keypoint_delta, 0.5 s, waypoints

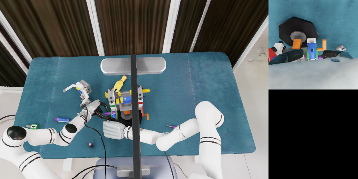R -110 1043 382, -5 89 46, -100 -1 -9, 39, tips -11 95 125, -26 126 149, -24 69 86, -40 74 74, -55 78 62. L -148 1079 458, 74 66 -11, -9 27 96, 32, tips -12 93 122, 3 122 150, 10 72 83, 28 75 80, 45 79 71. Camera 1238, -1 87 49, 100 1 0

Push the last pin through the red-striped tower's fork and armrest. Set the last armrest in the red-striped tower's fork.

R553459518490520463479500486t500500500i500500500 L470473504497504512500500493t500499501i500501500
